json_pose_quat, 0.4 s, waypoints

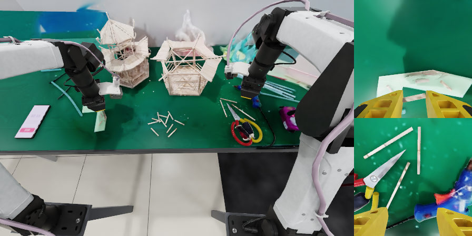R 439 -307 100, 2 3 -100, 96 -29 2, 46. L 383 259 61, 2 11 -99, -92 -39 -6, 21. Camera 60 -78 528, 50 5 -86, 5 -100 -3
{"right": {"position": [0.439, -0.307, 0.100], "rotation": [0.003, -0.803, -0.596, -0.018], "gripper": 0.046}, "left": {"position": [0.383, 0.259, 0.061], "rotation": [0.050, -0.832, 0.552, 0.020], "gripper": 0.021}}

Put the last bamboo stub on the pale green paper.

{"right": {"position": [0.439, -0.307, 0.101], "rotation": [0.005, -0.803, -0.596, -0.015], "gripper": 0.047}, "left": {"position": [0.391, 0.310, 0.051], "rotation": [0.017, -0.873, 0.486, 0.009], "gripper": 0.019}}
